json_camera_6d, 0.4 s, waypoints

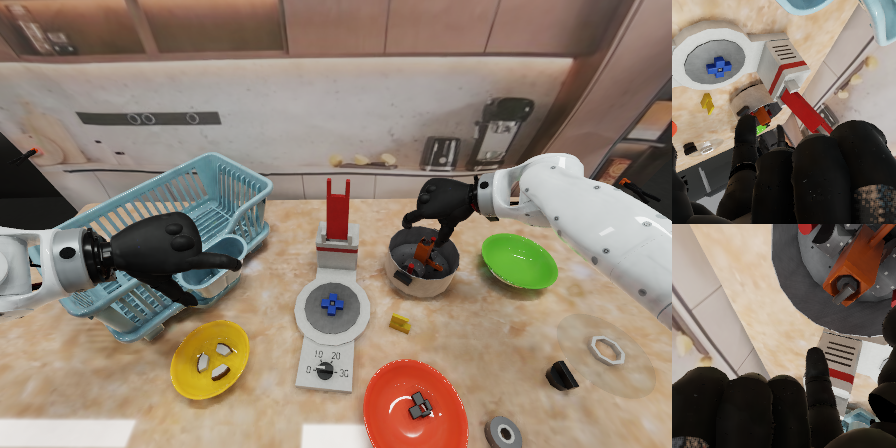R 201 17 622, -6 73 68, 73 50 -47, 58, tips -22 -118 191, -17 -182 191, -10 -141 106, 3 -138 95, 18 -131 88. L -211 85 461, 30 69 66, 72 -62 31, 64, tips -26 116 187, -20 195 186, -14 141 92, 4 140 85, 17 139 82. Camera 615, 0 -70 -71
{"right": {"position": [0.201, 0.017, 0.622], "rotation": [0.686, -0.464, 0.561, 0.725, 0.501, -0.472], "gripper": 0.058, "thumb": [-0.022, -0.118, 0.191], "index": [-0.017, -0.182, 0.191], "middle": [-0.010, -0.141, 0.106], "ring": [0.003, -0.138, 0.095], "little": [0.018, -0.131, 0.088]}, "left": {"position": [-0.211, 0.085, 0.461], "rotation": [-0.624, -0.382, 0.682, 0.721, -0.619, 0.313], "gripper": 0.064, "thumb": [-0.026, 0.116, 0.187], "index": [-0.020, 0.195, 0.186], "middle": [-0.014, 0.141, 0.092], "ring": [0.004, 0.140, 0.085], "little": [0.017, 0.139, 0.082]}}

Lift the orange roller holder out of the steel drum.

{"right": {"position": [0.211, 0.021, 0.630], "rotation": [0.675, -0.485, 0.556, 0.737, 0.479, -0.478], "gripper": 0.060, "thumb": [-0.021, -0.119, 0.191], "index": [-0.017, -0.182, 0.190], "middle": [-0.010, -0.141, 0.106], "ring": [0.003, -0.138, 0.095], "little": [0.018, -0.131, 0.088]}, "left": {"position": [-0.211, 0.085, 0.461], "rotation": [-0.624, -0.382, 0.681, 0.721, -0.619, 0.313], "gripper": 0.066, "thumb": [-0.025, 0.116, 0.187], "index": [-0.020, 0.195, 0.186], "middle": [-0.014, 0.141, 0.092], "ring": [0.004, 0.140, 0.085], "little": [0.017, 0.139, 0.082]}}
